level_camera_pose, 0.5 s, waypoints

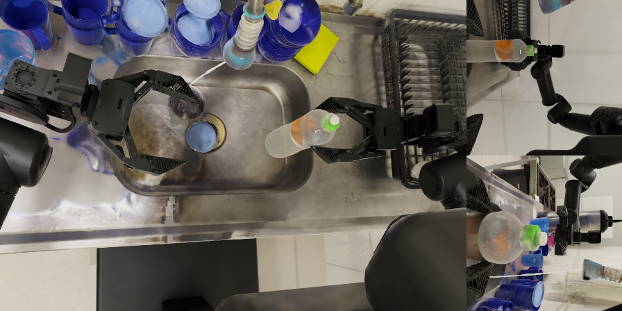R 336 626 157, -98 19 -1, -1 -2 100, 62. L 121 574 124, 98 5 -18, -18 -1 -98, 95. Camera 812, 28 95 15, 96 -28 0
R584656289402519499499498600062 L530644281598505482482499402095

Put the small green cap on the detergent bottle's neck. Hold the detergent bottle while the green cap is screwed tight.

R622658297405520525525499597021 L530644281598505482482499402094
